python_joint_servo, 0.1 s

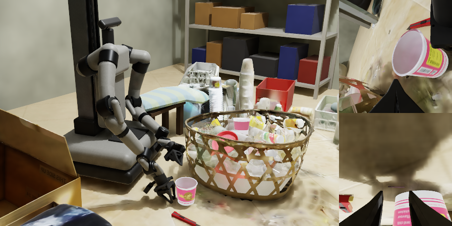R joints -28 38 -74 -65 -100 1 -20, 413 -245 20, 51 -2 -86, 3 100 0, 32. L joints 20 7 -29 -92 -75 -17 -11, 415 -131 150, 62 -72 -31, -55 -12 -83, 0. Camera 907 -1659 996, -32 88 -34, 94 34 0
right.servo_j([-0.481, 0.670, -1.293, -1.131, -1.747, 0.011, -0.354])
right.gripper.move(0.032)
left.servo_j([0.346, 0.119, -0.499, -1.613, -1.303, -0.296, -0.184])
left.gripper.move(0.000)

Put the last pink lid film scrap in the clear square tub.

right.servo_j([-0.478, 0.657, -1.285, -1.114, -1.752, 0.006, -0.348])
